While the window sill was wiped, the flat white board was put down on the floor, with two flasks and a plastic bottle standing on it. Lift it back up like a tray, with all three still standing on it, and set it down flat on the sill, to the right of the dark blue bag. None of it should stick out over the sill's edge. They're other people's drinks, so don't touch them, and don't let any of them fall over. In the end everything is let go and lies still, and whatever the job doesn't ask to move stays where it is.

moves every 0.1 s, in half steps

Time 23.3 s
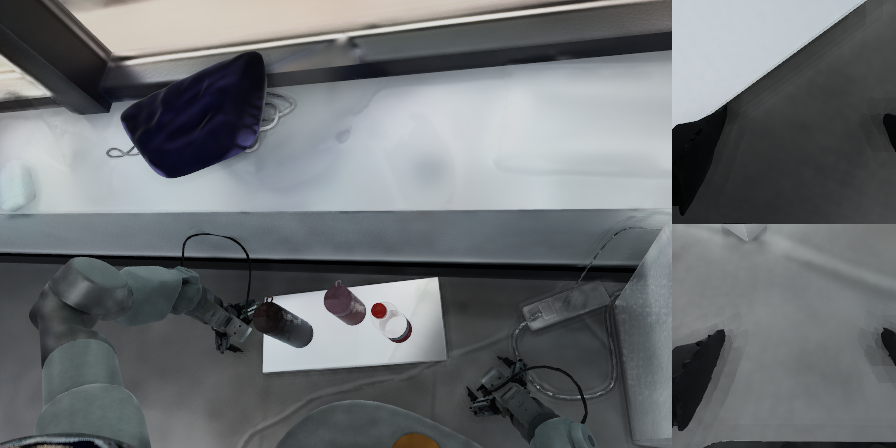C561 R485812289456573553576499564092e515701178 L344813315515598484442496419093e344654298

L493484551513488499500
L493484551513490499500
L493484551513490499500
L493484551511490500500
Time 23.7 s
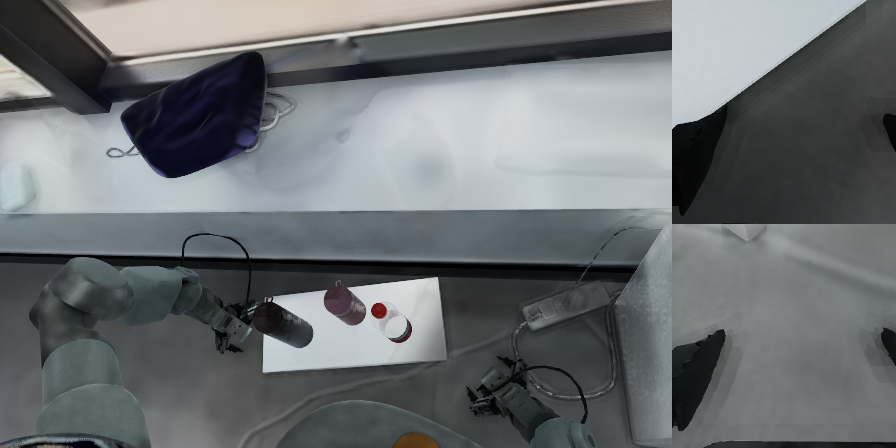C561 R485812289456573553576499564092e515701178 L344813315516598484442496419093e344654298

L493484551511488500500
L489478550513488499500
L482472549515490500500
L475468554515488500500
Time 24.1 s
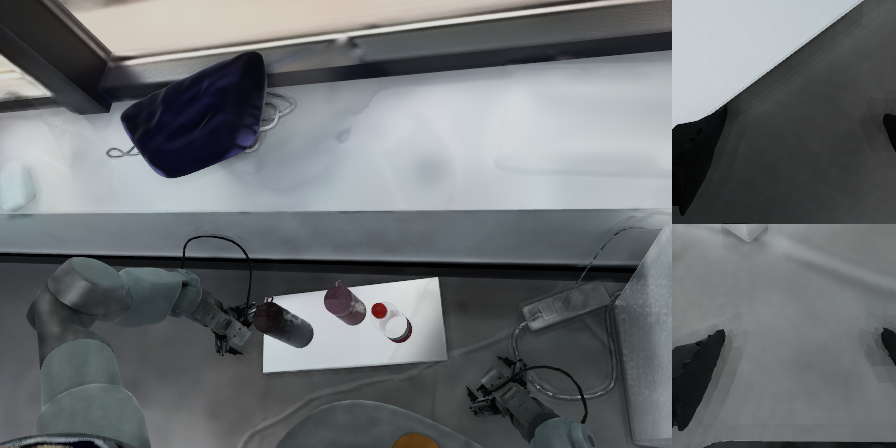C561 R485812289456573553576499564092e515701178 L344813312515597484441496419093e343654298

L465466570517486499500
L455468587518486501500
L445470595519486503500
L449472605519486505500
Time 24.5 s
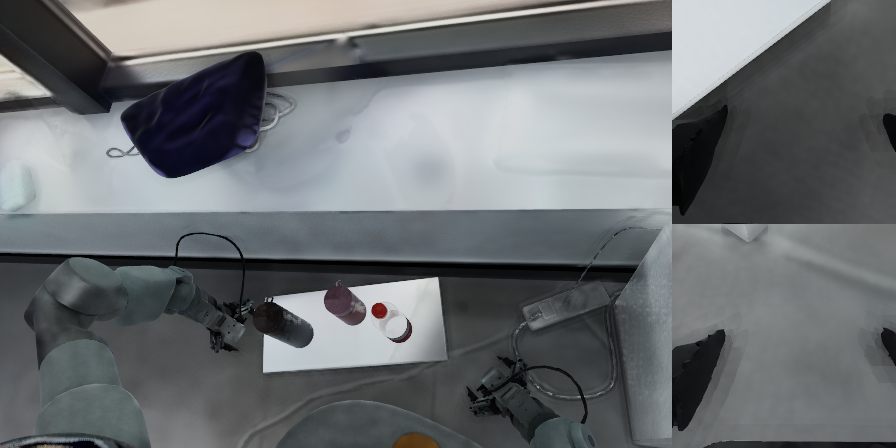C561 R485812289456573553576499564092e515701178 L341811315516598485442497419093e343653298

L457472608519486503500
L466472597518486501500
L466472593519486503500
L470472593519486503500
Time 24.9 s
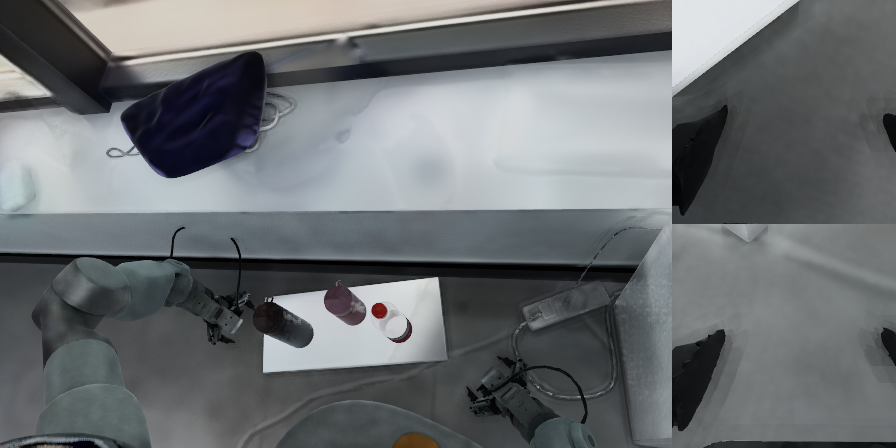C561 R485812289456573553576499564092e515701178 L338812321515598487443498418093e345655298

L477472595518486501500
L474472592518488501500
L471472584518488501500
L475470585518488501500
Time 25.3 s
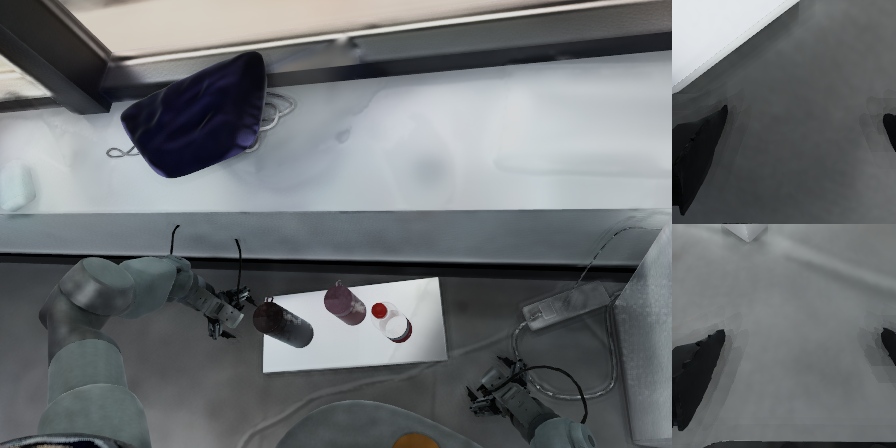C561 R485812289456573553576499564092e515701178 L338812324515598487443498418093e346657298

L479470587519488503500
L482470590519488503500
L483470588520488500500
L481468582519488498500
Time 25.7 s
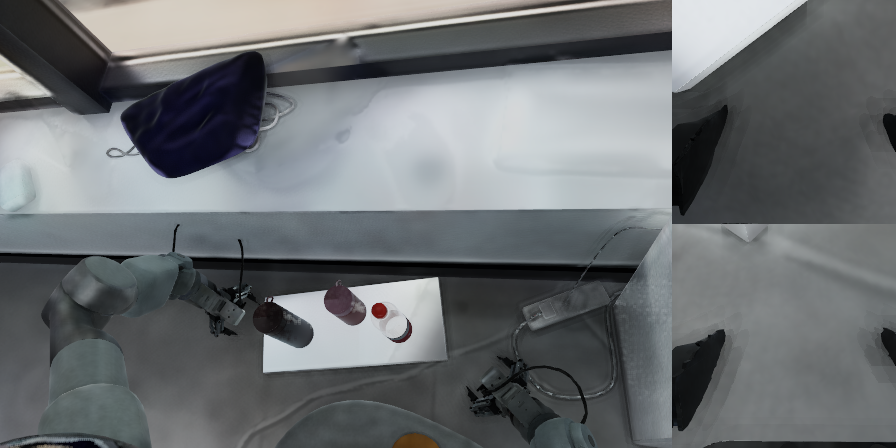C561 R485812289456573553576499564092e515701178 L339812326514598488443498418093e347657299

L477468579518488501500
L477468577516488502500
L478468575517488499500
L478468577517488499500
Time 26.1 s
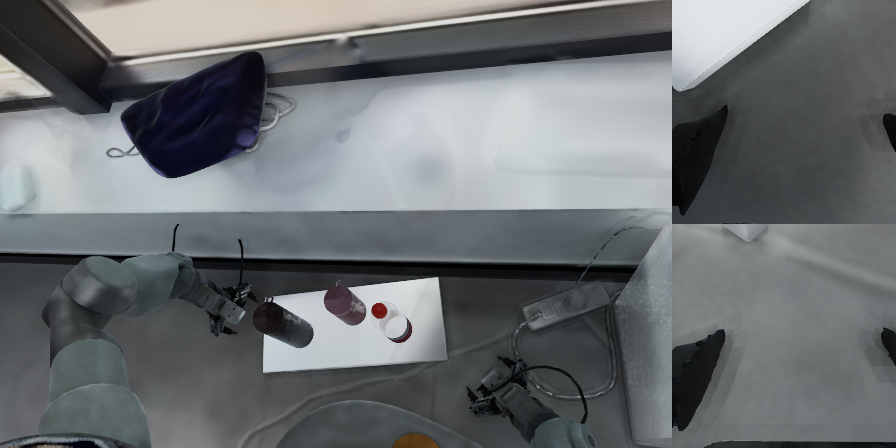C561 R485812289456573553576499564092e515701178 L339811328515598490444500417093e347657299

L476470576518488501500
L478478551512492502500
L491488524504496500500
L496492515
